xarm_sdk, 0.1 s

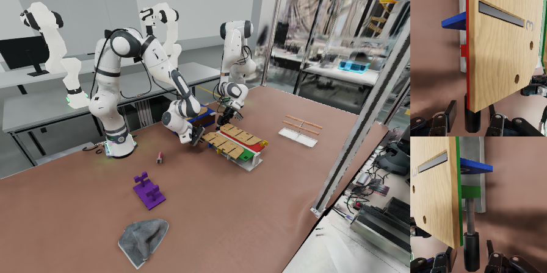R 255 -84 46, -5 70 -71, 4 -71 -71, 42. L 245 72 44, 5 -70 -71, 6 -71 70, 42. Camera 1050 -716 775, -63 52 -58, 64 77 0
right.set_servo_cartesian([255.4, -83.6, 46.0, -135.1, 0.1, 3.7])
right.set_gripper_position(416)
left.set_servo_cartesian([244.6, 71.7, 44.4, 135.3, 0.4, 4.1])
left.set_gripper_position(422)

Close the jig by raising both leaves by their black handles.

right.set_servo_cartesian([256.9, -85.5, 49.2, -134.9, -0.1, 3.4])
right.set_gripper_position(421)
left.set_servo_cartesian([245.5, 73.2, 48.5, 134.8, 0.4, 4.3])
left.set_gripper_position(419)
